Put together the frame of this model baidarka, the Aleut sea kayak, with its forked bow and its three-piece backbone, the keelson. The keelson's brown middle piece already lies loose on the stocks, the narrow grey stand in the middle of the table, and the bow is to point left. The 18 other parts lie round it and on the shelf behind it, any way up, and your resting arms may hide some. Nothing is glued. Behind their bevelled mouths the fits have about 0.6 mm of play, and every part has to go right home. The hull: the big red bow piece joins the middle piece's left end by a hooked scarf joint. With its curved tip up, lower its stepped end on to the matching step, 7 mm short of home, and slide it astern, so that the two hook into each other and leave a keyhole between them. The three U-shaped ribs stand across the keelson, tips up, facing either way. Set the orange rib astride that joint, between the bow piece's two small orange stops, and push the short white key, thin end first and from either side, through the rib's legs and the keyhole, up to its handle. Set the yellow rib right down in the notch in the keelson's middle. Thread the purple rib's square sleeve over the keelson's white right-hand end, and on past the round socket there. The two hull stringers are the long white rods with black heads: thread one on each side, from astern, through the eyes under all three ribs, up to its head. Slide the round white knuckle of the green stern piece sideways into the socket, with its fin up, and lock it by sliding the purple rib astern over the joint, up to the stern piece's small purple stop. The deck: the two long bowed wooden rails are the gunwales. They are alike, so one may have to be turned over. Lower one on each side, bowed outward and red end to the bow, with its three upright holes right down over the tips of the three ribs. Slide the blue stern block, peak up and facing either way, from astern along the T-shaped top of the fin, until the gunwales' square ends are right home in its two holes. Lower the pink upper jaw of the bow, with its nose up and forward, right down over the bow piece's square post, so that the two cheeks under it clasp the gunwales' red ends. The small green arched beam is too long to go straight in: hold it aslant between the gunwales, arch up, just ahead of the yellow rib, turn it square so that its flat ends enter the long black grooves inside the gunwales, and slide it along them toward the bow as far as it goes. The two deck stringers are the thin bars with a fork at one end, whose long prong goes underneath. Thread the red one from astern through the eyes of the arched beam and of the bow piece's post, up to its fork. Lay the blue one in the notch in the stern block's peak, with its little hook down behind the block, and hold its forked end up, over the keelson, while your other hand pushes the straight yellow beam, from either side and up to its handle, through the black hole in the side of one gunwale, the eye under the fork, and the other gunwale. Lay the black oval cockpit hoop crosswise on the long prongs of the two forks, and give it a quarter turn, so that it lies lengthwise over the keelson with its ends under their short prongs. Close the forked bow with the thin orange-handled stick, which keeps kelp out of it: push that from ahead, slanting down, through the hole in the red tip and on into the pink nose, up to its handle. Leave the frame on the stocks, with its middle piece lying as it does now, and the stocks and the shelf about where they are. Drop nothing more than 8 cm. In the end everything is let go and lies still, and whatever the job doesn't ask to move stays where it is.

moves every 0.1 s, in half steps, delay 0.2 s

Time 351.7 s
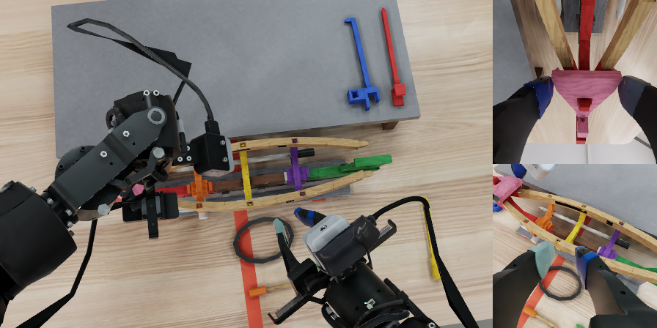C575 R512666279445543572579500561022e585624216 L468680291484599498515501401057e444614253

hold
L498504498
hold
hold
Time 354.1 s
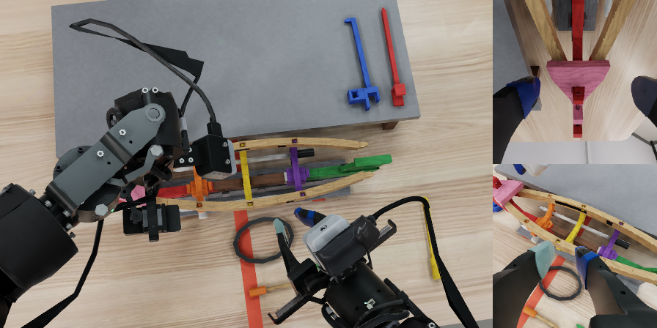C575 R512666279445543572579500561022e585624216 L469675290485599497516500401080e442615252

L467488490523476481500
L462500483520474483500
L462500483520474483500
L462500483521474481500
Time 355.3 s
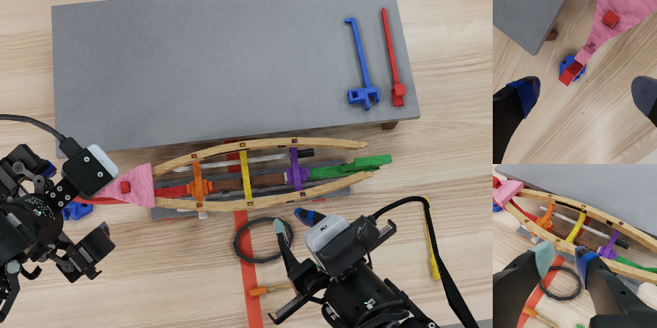C575 R512666279445543572579500561022e585624216 L449671285511590542568524431080e418606220

L470536486518472484500
L473540488518472484500
L476542487518474484500
L479546487516474484500
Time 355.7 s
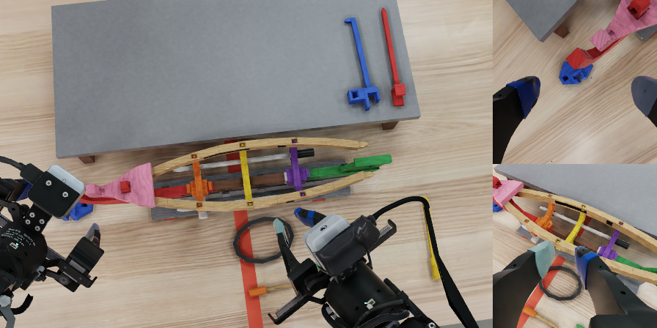C575 R512666279445543572579500561022e585624216 L444676284514580559582524449080e418605214

L485548488516474482500
L485548490518474482500
L483548492518472484500
L485546492518472484500
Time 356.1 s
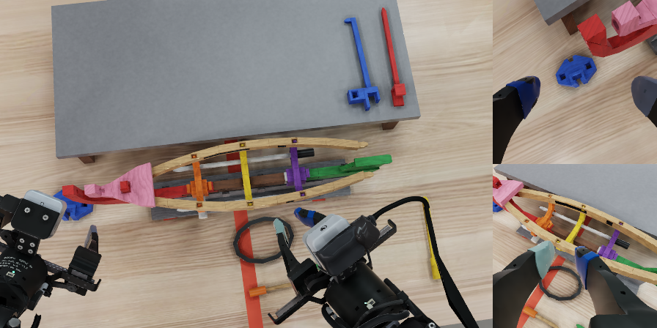C575 R512666279445543572579500561022e585624216 L441684282512569572593518467080e420609212

L485544494518472484500
L483542492516474486500
L487536494514480488500e536546487
L489530494511484489500e534538488
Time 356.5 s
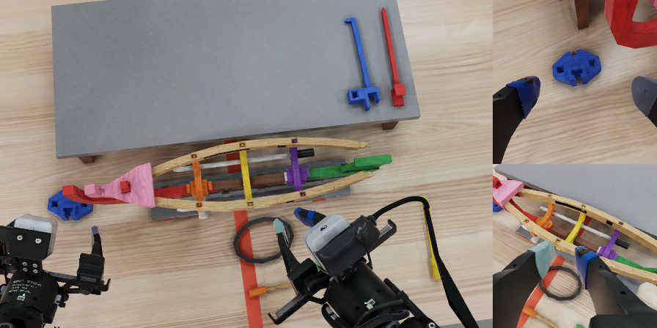C575 R512666279445543572579500561022e585624216 L439692282505556582599509487080e425618210

L491518495505490495500
L492514499503492496500
L495512507504494497500
L497514510504494497500
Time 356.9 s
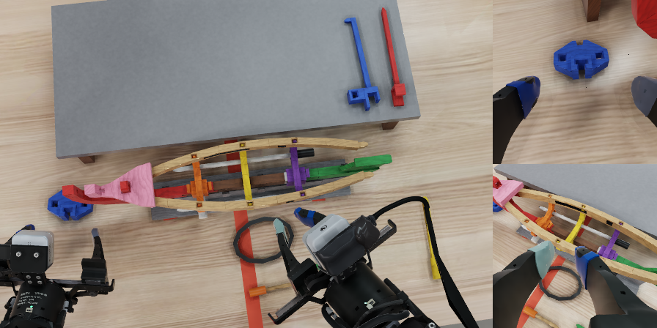C575 R512666279445543572579500561022e585624216 L438697281501551586600504497080e430625209

L494512511504494497500
L494508513504494497500
L494508511504494497500
L495502509
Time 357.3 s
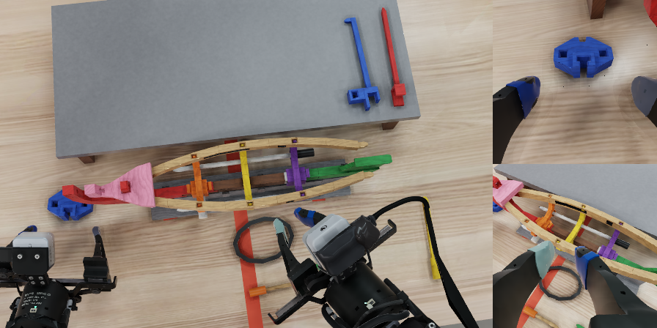C575 R512666279445543572579500561022e585624216 L438700282499549587600501500080e433628210

L495500505
L495496505
L497496506
L499496506
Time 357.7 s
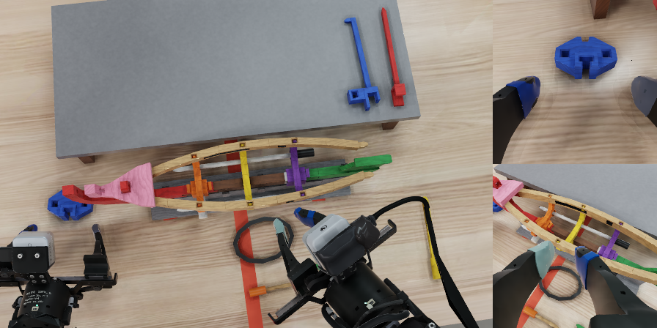C575 R512666279445543572579500561022e585624216 L437701282498548588600500502080e435629211

L497498506
hold
hold
hold
hold
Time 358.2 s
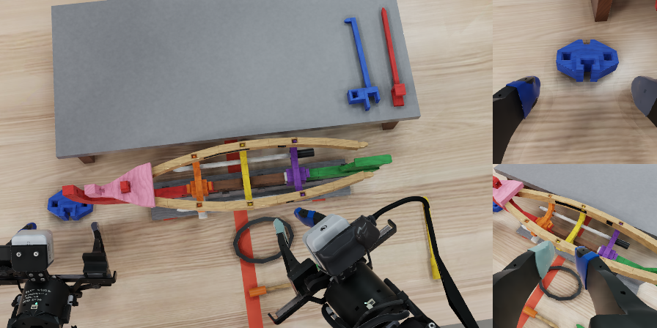C575 R512666279445543572579500561022e585624216 L437701283498547588600500502080e435629211

L503506510
L503510521
L505512523
L502510516
L501510510
L501508510
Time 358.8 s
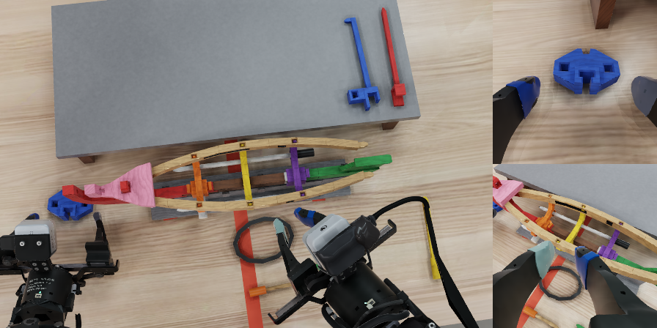C575 R512666279445543572579500561022e585624216 L437702287497546589600499503080e437631214

L500508512
L500508512
L501510510
L501506506
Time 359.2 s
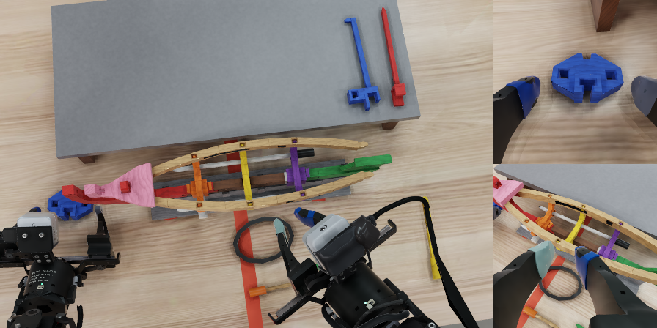C575 R512666279445543572579500561022e585624216 L437703289497546589600499503080e439632216

L502504502500502500469
L500502498500502500469
L502502498500502502481
L502502498498502502489
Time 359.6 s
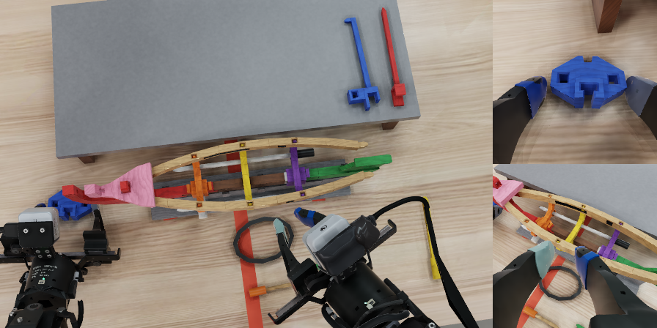C575 R512666279445543572579500561022e585624216 L437704291497546589600499503065e440633218

L502502498498502500489
L500502498500502500489
hold
hold
